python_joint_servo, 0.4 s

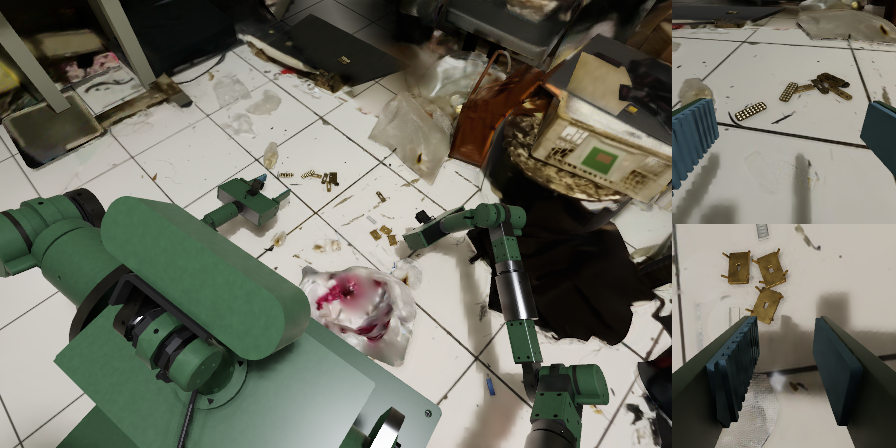R joints 153 -86 -141 -56 66 79 -30, 563 -15 69, 8 48 -87, 93 -36 -11, 33. L joints -63 -89 102 -128 20 36 -15, 464 395 92, 92 -1 -39, -1 -100 -2, 86. Camera 8 -137 974, 43 30 -85, 57 -82 0
right.servo_j([2.665, -1.497, -2.464, -0.979, 1.154, 1.376, -0.520])
right.gripper.move(0.033)
left.servo_j([-1.097, -1.554, 1.777, -2.240, 0.351, 0.621, -0.271])
left.gripper.move(0.086)

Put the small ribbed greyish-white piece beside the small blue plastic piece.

right.servo_j([2.722, -1.735, -2.449, -0.684, 1.139, 1.237, -0.745])
